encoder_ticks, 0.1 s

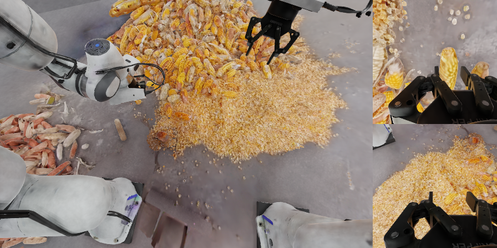R joints 2 17 8 -99 16 89 31, 489 -140 269, -49 23 -84, 42 91 0, 66. L joints 11 15 -2 -151 23 173 -36, 448 348 22, 12 5 -99, -35 94 0, 45. Camera 74 3 703, 35 11 -93, 14 -99 -7
2075,2239,2136,918,2232,3057,2398,66,2169,2223,2024,331,2314,4022,1644,45

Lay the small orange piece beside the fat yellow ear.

2075,2239,2136,918,2232,3057,2398,66,2192,2189,1995,319,2290,3998,1663,46
